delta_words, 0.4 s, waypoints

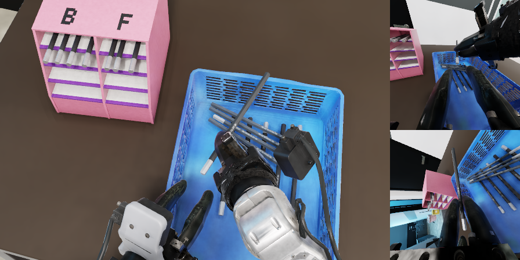R 42 576 274, -20 54 82, 59 73 -34, 6. L -4 583 206, 52 15 84, 85 -18 -50, 24. Camera 730, 0 89 45, 100 0 0

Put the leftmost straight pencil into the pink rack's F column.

R right 0 close 6 L right 16 away 32 tipaway 1 cw 2 close 1
